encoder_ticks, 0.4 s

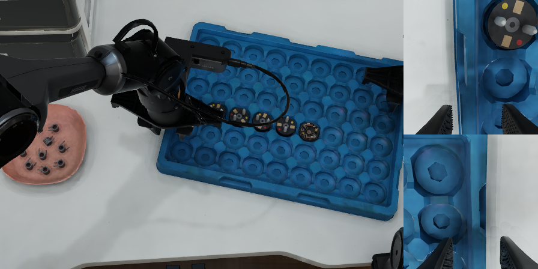R joints -15 105 -46 -2 33 7, 277 -370 38, 2 -1 -100, -30 -95 0, 32. L joints -48 124 -75 3 45 -35, 265 4 39, 1 -2 -100, -30 -95 1, 32. Camera -160 -11 970, 40 -3 -91, -8 -100 0
1873,3248,1524,2021,2420,2125,32,1503,3457,1191,2084,2559,1655,32

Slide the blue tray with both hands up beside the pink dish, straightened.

1873,3259,1537,2024,2405,2125,31,1505,3465,1202,2084,2548,1655,31
